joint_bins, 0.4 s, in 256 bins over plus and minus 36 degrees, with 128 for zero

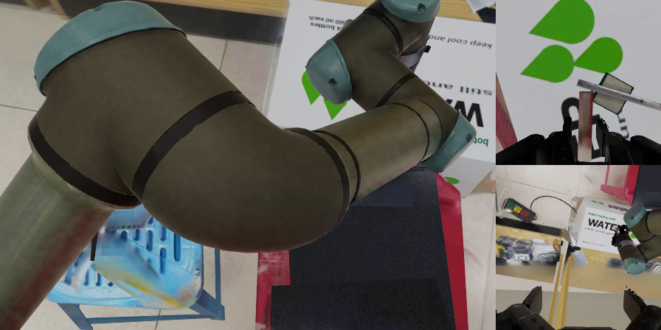R joints 45 -127 110 -96 -70 -41, 377 -363 872, 50 0 -87, -2 100 -1, 88. L joints 43 -28 75 -137 -91 71, 598 -141 249, -1 1 -100, 89 -45 -1, 29. Camera 146 -8 1285, 30 9 -95, 2 -100 -9

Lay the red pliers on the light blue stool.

128 128 128 128 128 128 255 128 129 128 128 128 128 85
